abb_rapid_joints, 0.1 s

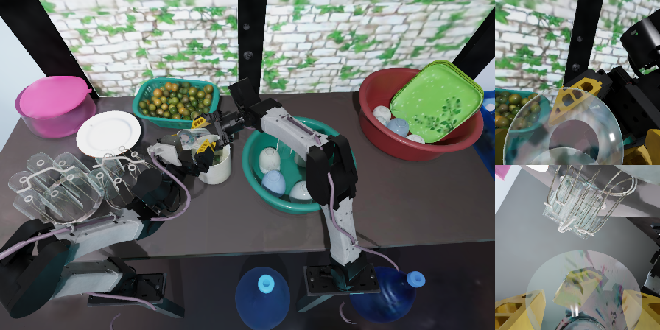R joints 32 123 108 -32 -61 104, 365 91 228, -18 92 -34, -78 -35 -52, 53. L joints -40 73 25 55 -19 -9, 328 108 261, 93 -34 13, -36 -91 18, 93. Camera -147 -27 854, 55 -3 -84, -4 -100 0
T_ROB_R: MoveAbsJ [32.1,122.7,108.3,-31.7,-61.1,104.5], vmax, fine, tool0;
T_ROB_R: g_MoveTo 52.8;
T_ROB_L: MoveAbsJ [-39.5,72.7,25.3,54.8,-19.1,-8.6], vmax, fine, tool0;
T_ROB_L: g_MoveTo 93.0;

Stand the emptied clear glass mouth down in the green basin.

T_ROB_R: g_MoveTo 11.7;
T_ROB_L: MoveAbsJ [-39.0,73.2,25.8,54.8,-18.4,-9.0], vmax, fine, tool0;
T_ROB_L: g_MoveTo 94.0;
